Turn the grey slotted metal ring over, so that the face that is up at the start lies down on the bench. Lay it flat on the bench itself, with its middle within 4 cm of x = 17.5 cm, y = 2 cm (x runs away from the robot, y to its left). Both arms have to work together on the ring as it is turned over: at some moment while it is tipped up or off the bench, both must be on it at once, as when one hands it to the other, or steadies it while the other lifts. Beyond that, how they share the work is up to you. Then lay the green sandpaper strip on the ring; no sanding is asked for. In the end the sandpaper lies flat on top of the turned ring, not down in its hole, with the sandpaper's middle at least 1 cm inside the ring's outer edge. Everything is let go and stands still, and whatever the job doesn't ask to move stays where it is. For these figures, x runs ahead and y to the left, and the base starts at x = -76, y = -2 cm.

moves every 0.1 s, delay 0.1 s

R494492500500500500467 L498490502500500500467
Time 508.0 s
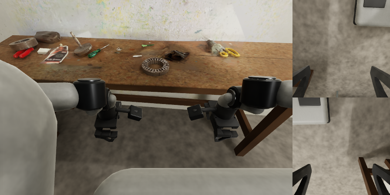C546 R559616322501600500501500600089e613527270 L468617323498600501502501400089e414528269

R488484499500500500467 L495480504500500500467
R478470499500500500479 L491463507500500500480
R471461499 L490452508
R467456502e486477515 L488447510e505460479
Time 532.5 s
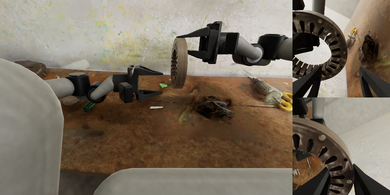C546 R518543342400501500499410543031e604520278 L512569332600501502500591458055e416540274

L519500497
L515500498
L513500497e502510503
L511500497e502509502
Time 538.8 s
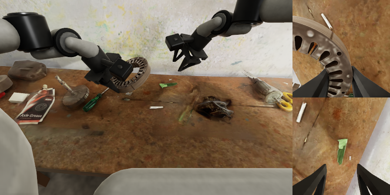C546 R526576363461591515467471590044e588502283 L476577334538592508446529421031e414507254

R493521509492507483500 L468507504495493520490
R495522509492507483500 L466506505495492520490
R495524509493506484500 L465506505495492520490
R495524507493505487500 L467505506496493519490
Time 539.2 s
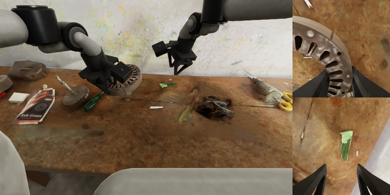C546 R525584368485599508472488595044e576503291 L468579334515599502447509416031e415507257

R496520502495504492500 L473503506498494514490
R499518500497502495500 L480500505500496508490
R500516500498501497500 L485498504500497504490
R503517501498502497500 L485498504500497504490
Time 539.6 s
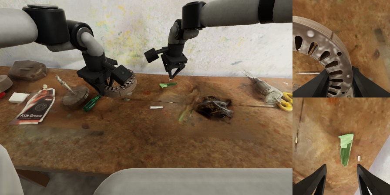C546 R522590370495600503475496597044e568507297 L464581334503600498448500414031e416507259

R503515500498502497500 L485498504500496504490
R500512499 L486498505501497503490
R501509499 L486498505501497503490
R503508500 L488499504501497503490
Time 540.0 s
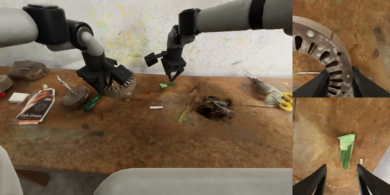C546 R522595370498600501477498597044e566509298 L463581334502600498449499414031e416507259

R504508501500501498500 L493499502
R502508500 L496499501
R501508500499501498500 L497500500
R502507501 L497500500
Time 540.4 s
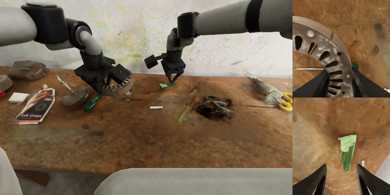C546 R523597370499600501477499597044e565510299 L461581335500600499450499413031e416507259

R502505500
R502503499
R502502499
R502502499
R502502499
R502502499
